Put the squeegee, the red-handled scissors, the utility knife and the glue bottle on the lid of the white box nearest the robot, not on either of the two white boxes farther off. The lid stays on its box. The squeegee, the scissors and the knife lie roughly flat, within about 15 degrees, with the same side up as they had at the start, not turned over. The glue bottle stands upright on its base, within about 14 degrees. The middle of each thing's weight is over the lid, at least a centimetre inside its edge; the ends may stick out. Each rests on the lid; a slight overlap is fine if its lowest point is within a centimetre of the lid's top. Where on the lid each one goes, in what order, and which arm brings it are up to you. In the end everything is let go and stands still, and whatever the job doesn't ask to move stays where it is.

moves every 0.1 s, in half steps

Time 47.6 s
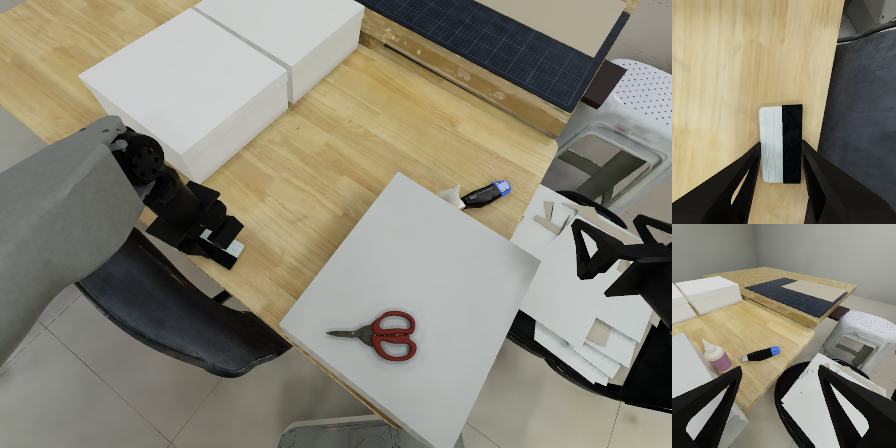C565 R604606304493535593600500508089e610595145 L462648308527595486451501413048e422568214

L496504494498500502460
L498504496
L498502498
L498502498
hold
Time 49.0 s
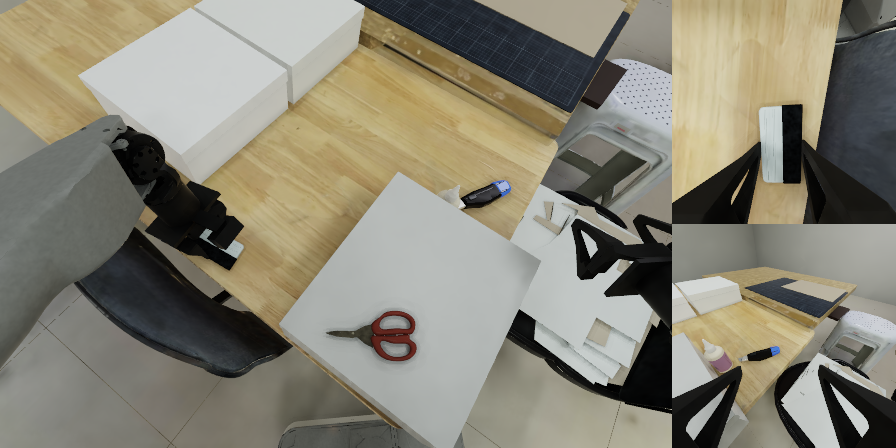C565 R604606304493535593600500508089e610595145 L461648307526595484450499413048e422568214

L524446498
L544420505
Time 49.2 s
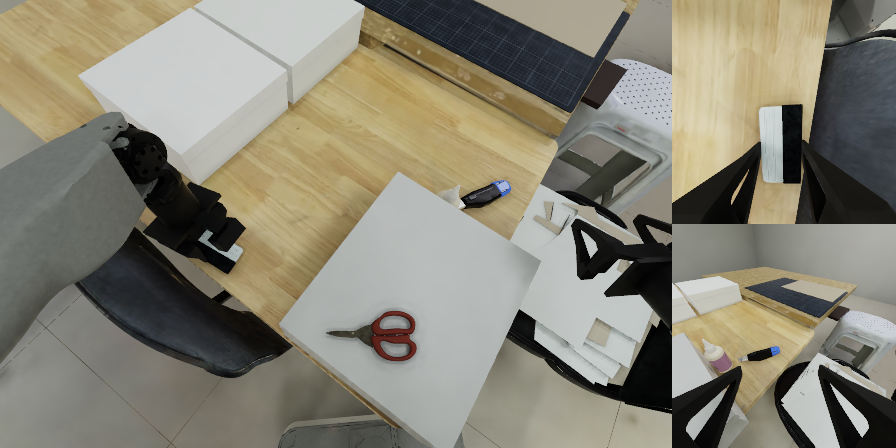C565 R604606304493535593600500508089e610595145 L463644305524595482450497413048e421567213

L578402505504498494490
L598392507506496494490
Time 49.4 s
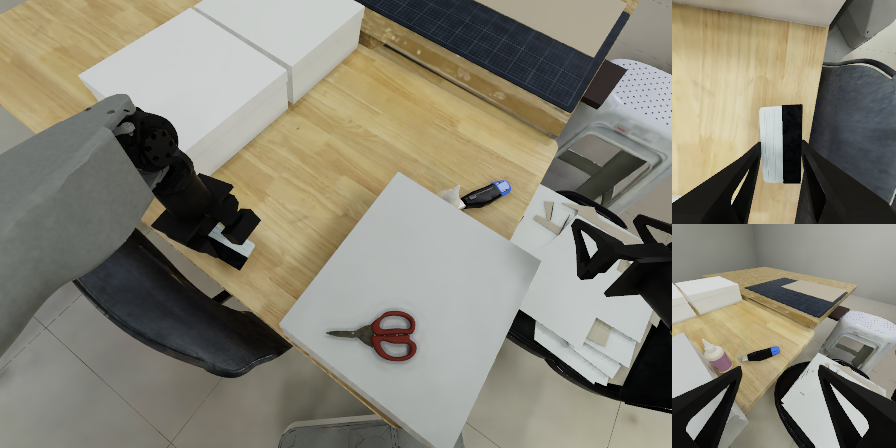C565 R604606304493535593600500508089e610595145 L470636304524595483452497412048e420566214

L614396502506496494490
L623404497504496496490e504490530
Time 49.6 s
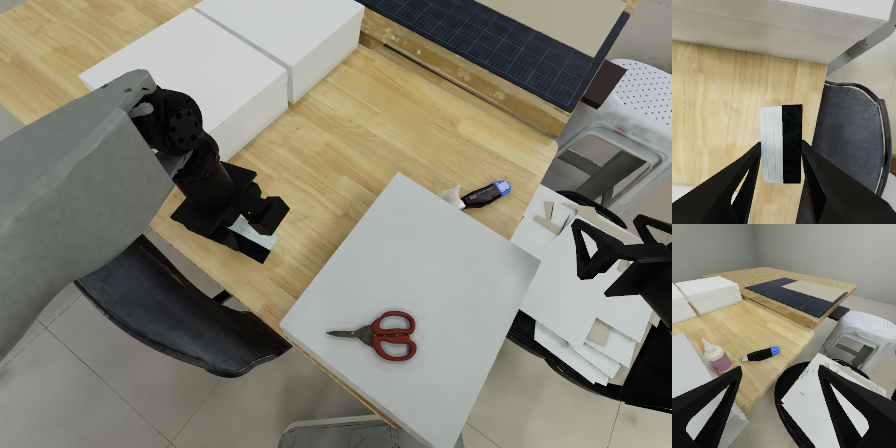C565 R604606304493535593600500508089e610595145 L478629304525596484453497412048e420565214

L633418491504496496490e511494539
L635420491504498494490
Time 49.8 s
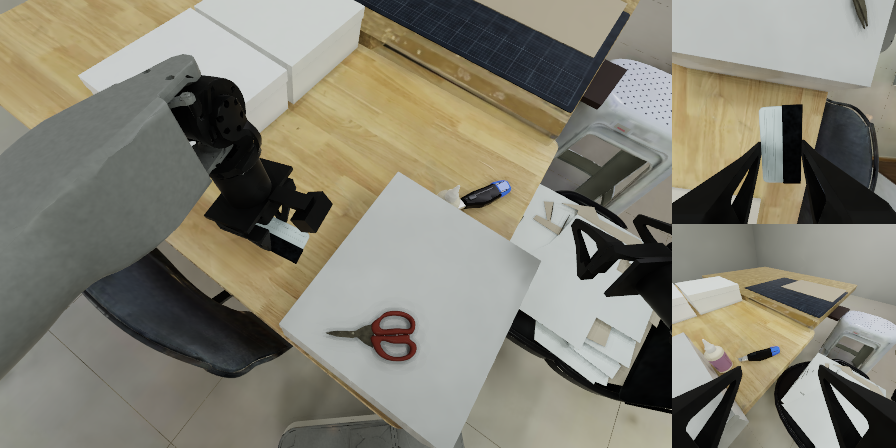C565 R604606304493535593600500508089e610595145 L490622302524596484455497411048e421564218

L639434490504496494490
L646452480504496494490
